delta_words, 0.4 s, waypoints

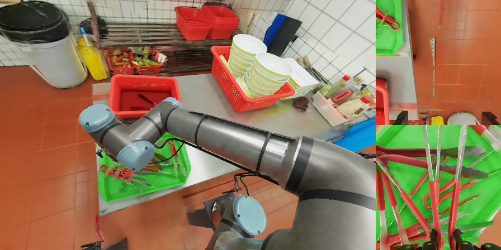R -130 633 189, 13 99 -8, 85 -16 -51, 20. L -437 341 159, -15 88 45, -94 1 -34, 87. Camera 776, 14 83 54, 99 -17 0

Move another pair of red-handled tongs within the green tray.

R right 30 down 3 away 40 tipaway 1 cw 26 tipleft 1 close 20 L open 1
